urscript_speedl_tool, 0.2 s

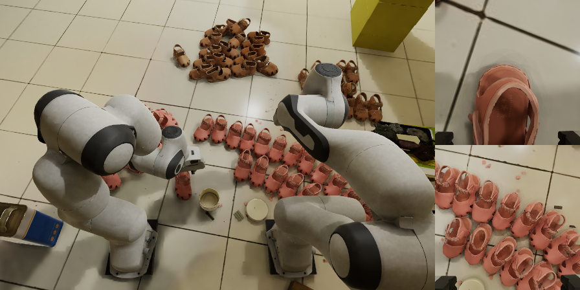R 305 787 505, 1 100 -1, 100 -1 3, 78. L -136 1034 424, 3 99 -13, 98 0 19, 78. Camera 1109, 1 88 48, 100 -1 0

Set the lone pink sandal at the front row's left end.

speedl(in_tool([0.000, 0.000, 0.000, 0.00, 0.00, 0.00]), a=5) # right
rq_move(0) # right
speedl(in_tool([0.000, 0.000, 0.033, 0.00, 0.00, 0.00]), a=5) # left
rq_move(0) # left
